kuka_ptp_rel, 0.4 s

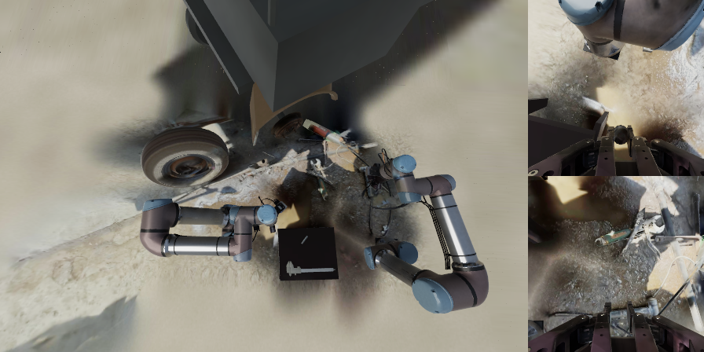R joints 103 -101 103 -92 -89 105, 372 -255 301, 0 1 -100, 100 -3 0, 24. L joints 3 -133 126 -87 -93 -13, 129 264 270, -5 -9 -99, 96 28 -7, 19. Camera 90 299 1480, 22 1 -97, 5 -100 0

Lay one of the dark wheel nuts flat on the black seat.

R: GRIP(24.1)
L: PTP_REL {A1 -14.13, A2 10.48, A3 -3.16, A4 -4.38, A5 1.77, A6 -3.18}
L: GRIP(0.5)
